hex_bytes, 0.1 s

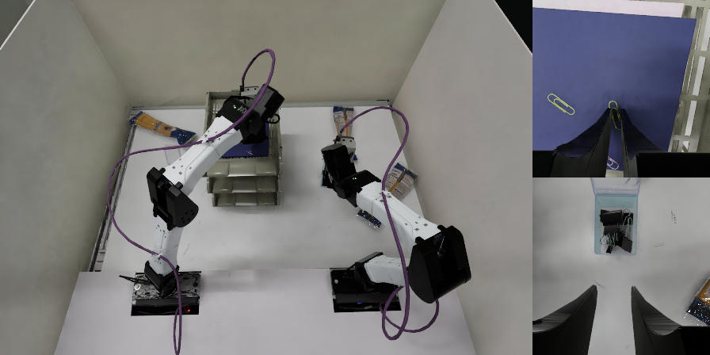R 212 827 481, 12 69 72, 99 -1 -15, 29. L -52 723 565, -11 76 64, 99 2 14, 8. Camera 968, -1 86 50, 100 1 0

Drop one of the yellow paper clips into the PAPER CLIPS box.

800800800800800800A95800800800800800800F5E
